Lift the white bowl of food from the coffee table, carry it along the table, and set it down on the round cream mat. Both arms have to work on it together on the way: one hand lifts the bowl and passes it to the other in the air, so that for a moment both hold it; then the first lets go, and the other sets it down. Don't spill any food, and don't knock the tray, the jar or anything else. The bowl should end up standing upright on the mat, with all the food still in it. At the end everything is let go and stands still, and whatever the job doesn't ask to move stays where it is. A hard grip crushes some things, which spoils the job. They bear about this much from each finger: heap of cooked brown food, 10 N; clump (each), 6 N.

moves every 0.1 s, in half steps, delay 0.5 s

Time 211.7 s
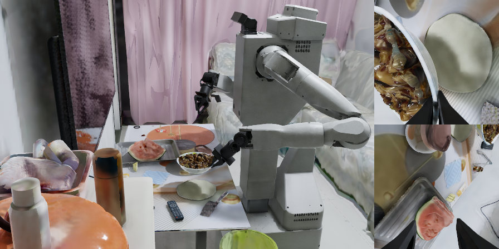C520 R515659734470575441468434432044e607670824 L527693627442577528568564465006e665637593

L496520500
L500522500
L498518500e498518522
L496514500e499522528
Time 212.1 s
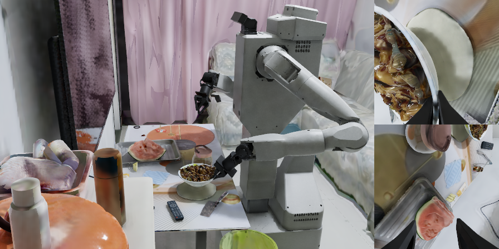C520 R515659734470575440468433433044e607670824 L529704625442577527570564468006e668645603

L498512502
L498512502
L498514500
L498512500e498518522
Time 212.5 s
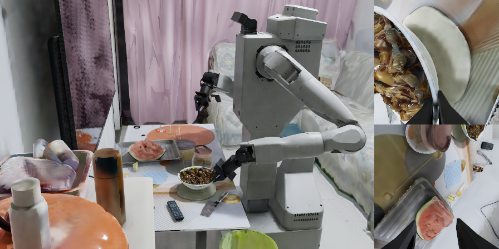C520 R515659734470575440468434432044e607669825 L529708625442577527570564468006e668649609

L496508500e499520530
L498510502
L500508500
L502508498
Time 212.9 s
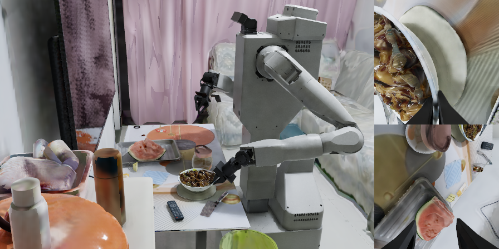C520 R515659734470575440468434432044e607669825 L529711625441577526570564469006e668652613

L502506498
L502506498
L502508498
L502506498
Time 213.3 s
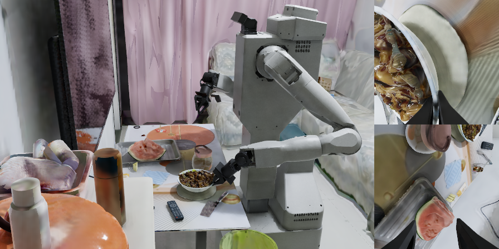C520 R515659734470575441468434432044e607669825 L528712625440576527569565469006e668655617

L504506498
L504506500
L504506500
L504504500
L504504500
L502504500
L502504500
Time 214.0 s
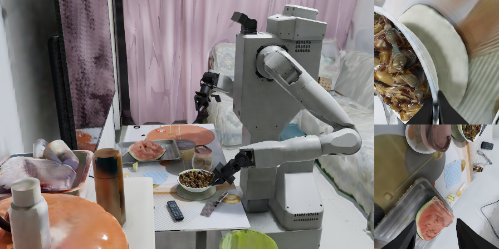C520 R515659734470575440468434432044e607669825 L527712625440575527569566469006e668655616

L502504498
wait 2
L502502498498500500514
L502502498498500500507
L504504498
L506506497
L504506496
L504504498
L508498497
L511492495
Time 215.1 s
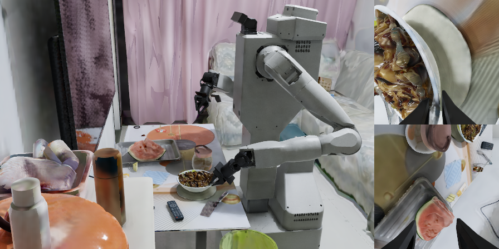C520 R515659734470575440468434432044e607669825 L527711625439574528568567469013e668655616

L517482494
L525478491e521496527
L536468488500500498507e532492538
L542460489502498498507
L549458490502500498519
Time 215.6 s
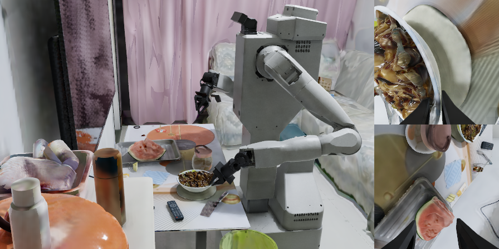C520 R515659734470575440468434432044e607669825 L527711625439575528568566469013e668655617

L550456486500502498515e539484545
L544462487500502498519e529502562
L537466492504498500512
L522482500502498500507
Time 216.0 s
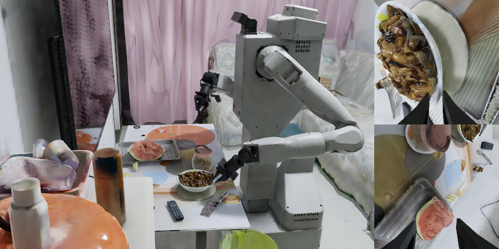C520 R515659734470575440468434432044e607669825 L531704622439575527568566469016e672653620

L512500501e505500513
L504504498e499506510
hold
hold
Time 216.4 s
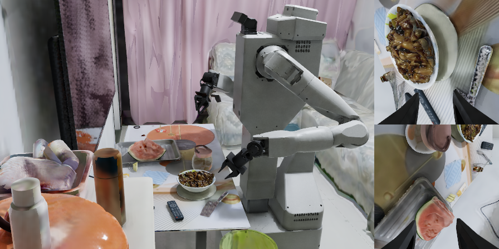C520 R515659734470575440468434432044e607669825 L539695618439575527568566469040e678650626

hold
hold
hold
hold
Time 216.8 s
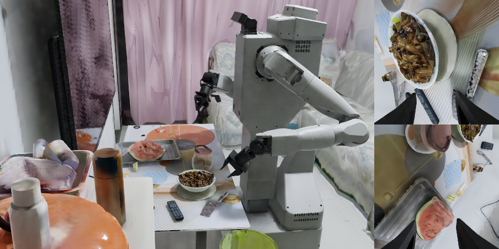C520 R515659734470575440468434432044e607669825 L541694619440575527568566469044e680650630

hold
hold
hold
hold
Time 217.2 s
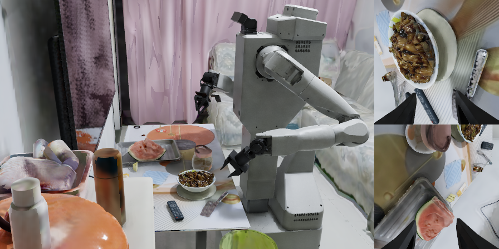C520 R515659734470575440468434432044e607669825 L541694619440575527568566469044e680650630

hold
hold
hold
hold
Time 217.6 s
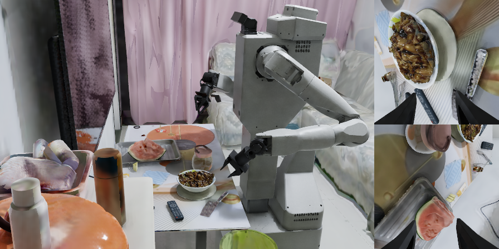C520 R515659734470575440468434432044e607669825 L541694619440575527568566469044e680650630

done
